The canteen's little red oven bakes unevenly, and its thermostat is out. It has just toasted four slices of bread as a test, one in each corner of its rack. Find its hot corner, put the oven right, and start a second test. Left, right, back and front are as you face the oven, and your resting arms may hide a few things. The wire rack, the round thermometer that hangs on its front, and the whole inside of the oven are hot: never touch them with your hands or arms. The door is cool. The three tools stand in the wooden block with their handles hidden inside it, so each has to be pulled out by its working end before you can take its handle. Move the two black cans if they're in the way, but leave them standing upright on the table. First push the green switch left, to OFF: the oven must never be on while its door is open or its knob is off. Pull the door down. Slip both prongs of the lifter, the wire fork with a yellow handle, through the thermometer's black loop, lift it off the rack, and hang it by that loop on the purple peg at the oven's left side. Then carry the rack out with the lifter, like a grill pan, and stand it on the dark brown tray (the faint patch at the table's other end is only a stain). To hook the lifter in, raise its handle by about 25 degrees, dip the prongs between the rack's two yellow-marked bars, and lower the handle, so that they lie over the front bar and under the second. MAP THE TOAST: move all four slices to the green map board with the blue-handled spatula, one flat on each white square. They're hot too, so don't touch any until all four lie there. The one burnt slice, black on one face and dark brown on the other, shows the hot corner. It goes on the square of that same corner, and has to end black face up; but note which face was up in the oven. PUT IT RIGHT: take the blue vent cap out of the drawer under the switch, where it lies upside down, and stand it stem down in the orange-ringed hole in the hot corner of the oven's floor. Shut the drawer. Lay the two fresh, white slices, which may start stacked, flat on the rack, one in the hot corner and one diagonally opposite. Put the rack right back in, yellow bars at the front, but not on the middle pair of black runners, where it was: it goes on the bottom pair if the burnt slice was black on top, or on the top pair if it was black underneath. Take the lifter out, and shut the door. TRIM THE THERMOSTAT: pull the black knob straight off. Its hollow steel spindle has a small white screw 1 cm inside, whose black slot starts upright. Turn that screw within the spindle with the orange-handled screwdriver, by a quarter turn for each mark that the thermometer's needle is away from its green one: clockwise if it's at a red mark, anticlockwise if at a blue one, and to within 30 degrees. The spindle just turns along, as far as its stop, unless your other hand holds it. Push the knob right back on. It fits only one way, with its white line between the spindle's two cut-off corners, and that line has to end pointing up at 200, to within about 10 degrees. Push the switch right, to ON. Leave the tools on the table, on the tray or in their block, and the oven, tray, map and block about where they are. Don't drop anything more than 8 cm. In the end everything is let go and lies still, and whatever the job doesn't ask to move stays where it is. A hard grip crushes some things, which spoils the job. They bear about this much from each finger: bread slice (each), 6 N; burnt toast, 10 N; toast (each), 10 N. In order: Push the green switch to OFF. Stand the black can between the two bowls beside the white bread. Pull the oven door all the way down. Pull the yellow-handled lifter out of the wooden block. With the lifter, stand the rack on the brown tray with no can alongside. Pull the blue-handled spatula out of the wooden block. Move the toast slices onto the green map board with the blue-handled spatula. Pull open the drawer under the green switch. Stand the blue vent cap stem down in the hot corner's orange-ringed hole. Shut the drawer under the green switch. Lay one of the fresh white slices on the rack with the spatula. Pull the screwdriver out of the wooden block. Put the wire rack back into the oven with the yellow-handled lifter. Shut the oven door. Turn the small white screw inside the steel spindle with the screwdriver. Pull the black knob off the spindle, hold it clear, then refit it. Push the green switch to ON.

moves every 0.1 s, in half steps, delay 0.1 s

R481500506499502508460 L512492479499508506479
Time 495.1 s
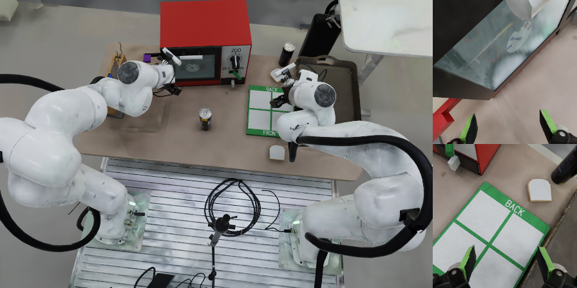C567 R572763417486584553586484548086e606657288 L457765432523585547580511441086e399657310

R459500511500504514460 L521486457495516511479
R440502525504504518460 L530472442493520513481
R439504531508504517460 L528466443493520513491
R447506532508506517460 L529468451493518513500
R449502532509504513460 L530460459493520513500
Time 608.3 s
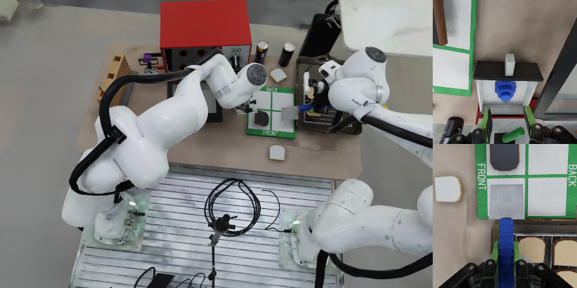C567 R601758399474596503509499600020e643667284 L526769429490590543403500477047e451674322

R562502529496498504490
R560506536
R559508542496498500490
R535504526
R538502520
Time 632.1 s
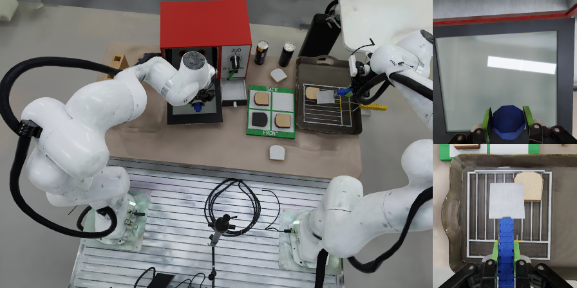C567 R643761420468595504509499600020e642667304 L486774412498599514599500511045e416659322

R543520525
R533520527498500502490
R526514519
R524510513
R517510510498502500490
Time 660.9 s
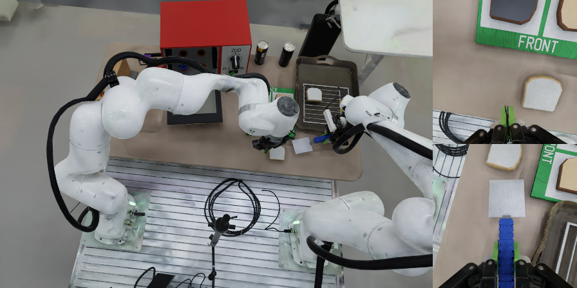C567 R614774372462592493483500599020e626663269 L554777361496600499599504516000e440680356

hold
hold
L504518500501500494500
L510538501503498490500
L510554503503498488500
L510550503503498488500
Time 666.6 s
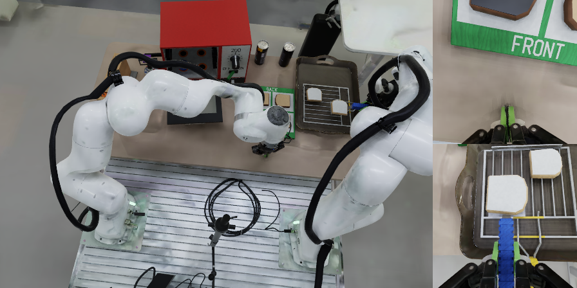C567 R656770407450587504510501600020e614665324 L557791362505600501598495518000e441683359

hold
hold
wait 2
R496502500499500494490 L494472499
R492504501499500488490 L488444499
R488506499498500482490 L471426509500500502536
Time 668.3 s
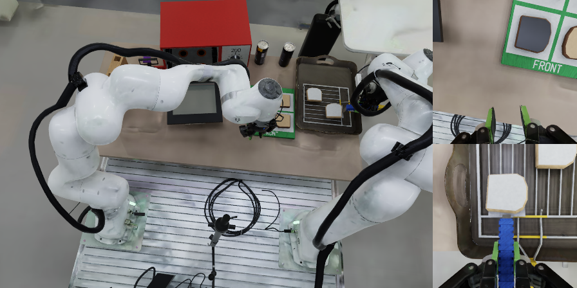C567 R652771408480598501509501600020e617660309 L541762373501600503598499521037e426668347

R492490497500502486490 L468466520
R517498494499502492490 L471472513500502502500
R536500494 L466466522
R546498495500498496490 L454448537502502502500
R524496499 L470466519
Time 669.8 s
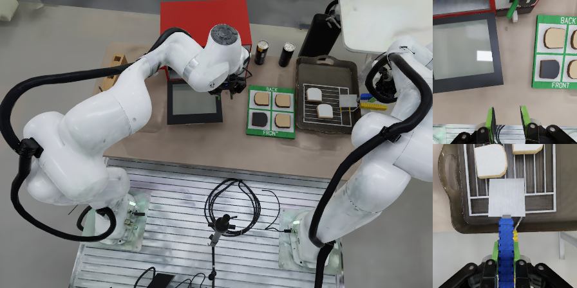C567 R663762416475597503515501599020e613663320 L512731397506599510600494503037e419659309

R490494539501504506490 L466478516504510496500
R483496548501502510490 L458476519505518493500
R473504569501502510490 L437466535507520489500
R483508548 L462480520503512492500
R487502544501502506490 L469488513503514494500
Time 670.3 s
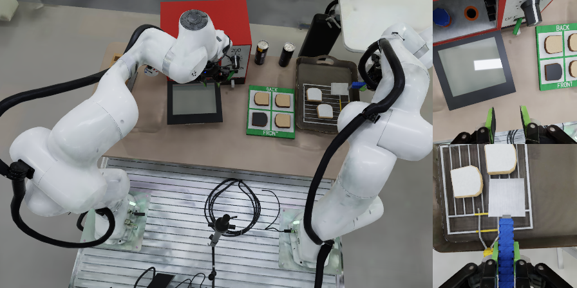C567 R657763431469595504517501599020e610670335 L500724405513598513599488489037e416659301

R483500550501500510490 L460484521507520491500
R478508571499500510490 L439476529509520487500
R487512546 L463486512505512491500
R486506540501500506490 L469492507503514494500
R479504547501498512490 L459490515507520491500
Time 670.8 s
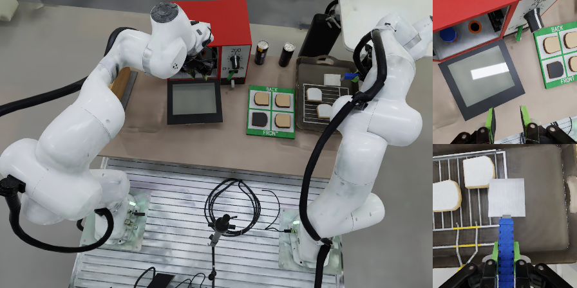C567 R653765442462593504517502599020e611679346 L491721409521597515595484473037e413660296

R471518568502496514490e529548547 L438486525509522487500
R487520546499498506490e522536534 L465494510505512491500
R481516532501498510490 L472496505505512493500
R467516532504496516490 L461494510507518491500
R457536549504494520490 L439492517509522487500
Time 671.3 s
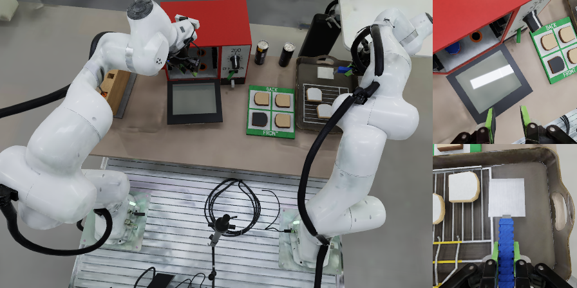C567 R645769454451587504513503599020e615686353 L479718414530594517588479458037e409660293

R460552539504494518490 L437498515509524487500
R460546521506496519490 L441500513511526487500
R469534507506498515490 L447500510509520489500
R484538504503500508490 L445500508509520489500
R496542504 L442502506511524489500
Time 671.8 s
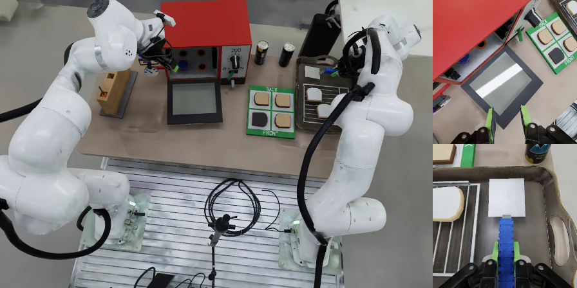C567 R637782459439579505509501600020e618694358 L464718417542589517576476439037e403660291

R498536502 L446504506507520487500
R500526502 L446506502507520487500e470500499
R500516502 L446506502511524489500
R500514502 L442508504509520489500
R502512500502500498526 L444510502509520487500
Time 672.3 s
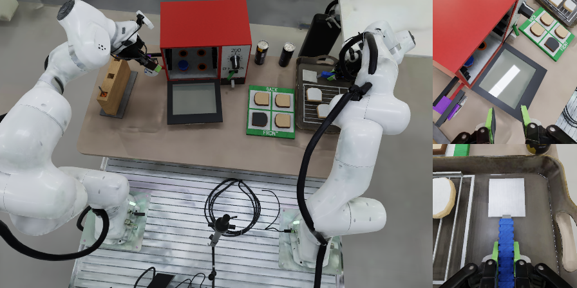C567 R637788459439579505510501600020e618697360 L447721419553584514560474424037e397660292

R500510500500500498526 L446508502511524487500
R500510500500500498526 L442512502509522487500
R500504500500500498517 L442512502509520489500
R502504502500500498508 L444512502511522489500
L440512503509520489500
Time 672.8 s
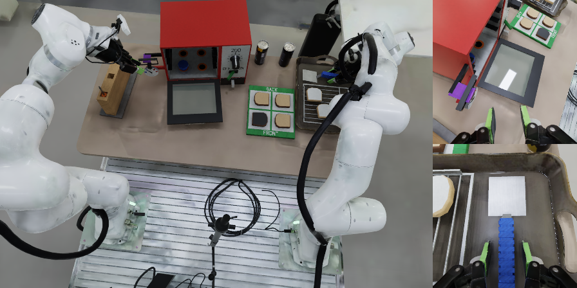C567 R637789459439579505509501600046e618697360 L433724419562578509541477412037e394660295

L440514501509520487500
L442514500511522489500
L439518499511522487500
L439518499511520489500
L439518499511522489500
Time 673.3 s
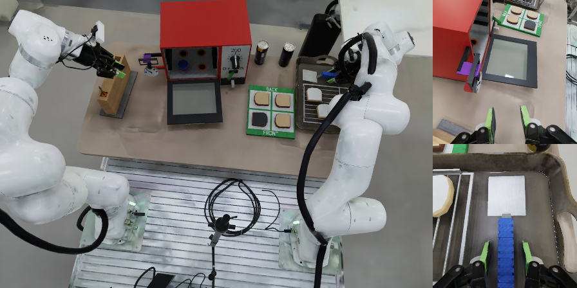C567 R637789459439579505509501600046e618697360 L417729419570571503522482404037e391659303

L435518497511520489500
L433520497509520489500
L435520497511522489500
L433522497511522489500
L460512500505512493500
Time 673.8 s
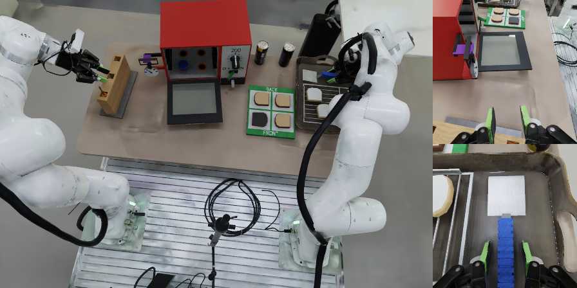C567 R637789459439579505509501600046e618697360 L400736418576564494501490401037e389658314

L466510500505512493500
L461510496509514491500
L445518496509514489500
L460512500507512491500
L476504503506508495500
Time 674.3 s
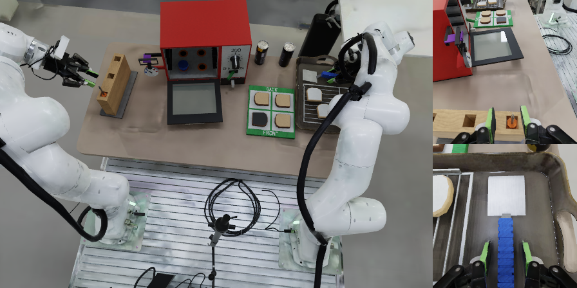C567 R637789459439579505509501600046e618697360 L390740417579560488489495401037e389659326

L478504500506506495500
L480504498506504495500
L482504500504504496500
L488502503504504498500
L486502502504504496500
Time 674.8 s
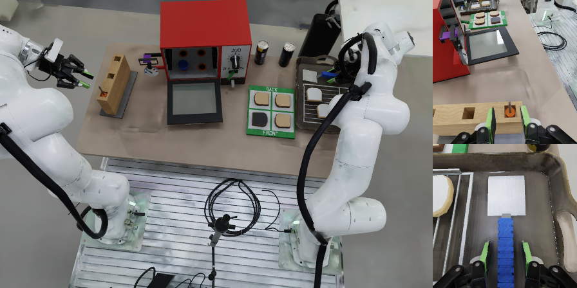C567 R637789459439579505509501600046e618697360 L385741417579559486484498401037e390660332

L486502500504504496500
L484502500504504496500
L492500503
L496496502
L500496500
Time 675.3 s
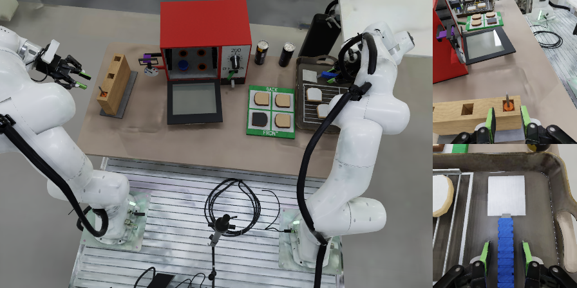C567 R637789459439579505509501600046e618697360 L382742416580558484482499402037e390661336

L500496500
hold
hold
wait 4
R506480499 L518512498
R510460499 L536524494
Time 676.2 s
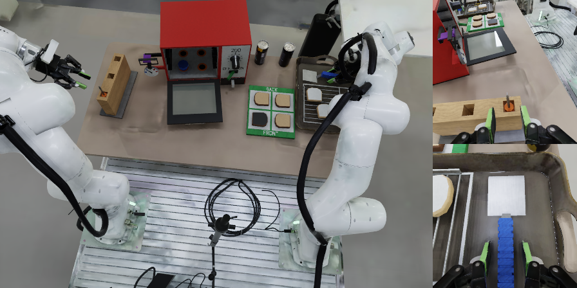C567 R637789459440580505509501600046e618696360 L383742416581557485482500402037e390661335

R510440497 L540528496
R506438495 L528518497
R504452496 L516510498
R502464498 L516510498
R502470498 L514510498
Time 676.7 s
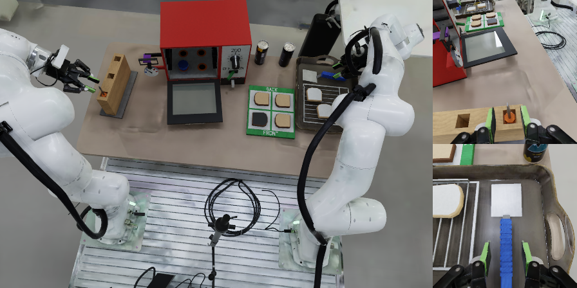C567 R640778459440580505510501600046e619694358 L390747415581557485482500402037e390660332

R502472498 L512508499
R502476496 L512506499
R500476496 L512508499
R500476496 L512508501
R500476498 L510508501
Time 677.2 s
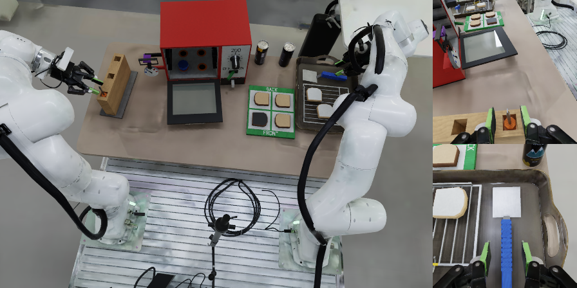C567 R640773459440580505510501600046e620693357 L393749414581557485482500402037e390659331

R502478498 L510506499
R500484498 L506504499500498500464
R498490496 L504500500500498500464
R496492496 L502500502500500500467
R496492496 L500500502500500500477
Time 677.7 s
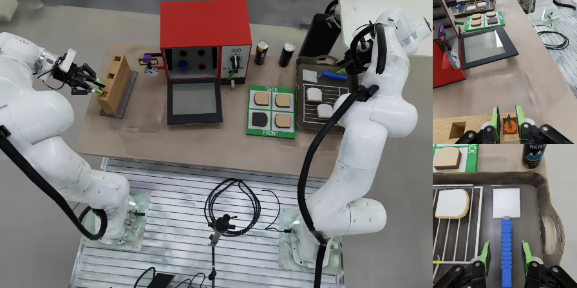C567 R641772459440580505510501600046e620693357 L394750414581557486482501402014e390659330

R496492496 L500500502500500500487
R498492496 L500500500500500500495
R498494498 L500500500500500500495
L500500500500500500495
hold
